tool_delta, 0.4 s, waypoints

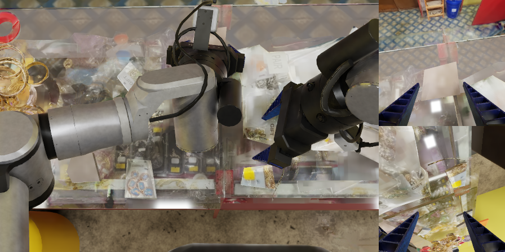R 99 806 173, -39 92 -10, -26 -22 -94, 80. L 6 869 378, 9 70 70, 99 0 -13, 79. Camera 893, -4 97 24, 100 4 0

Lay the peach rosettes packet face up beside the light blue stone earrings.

R500500500500500500501 L492499507500500500470
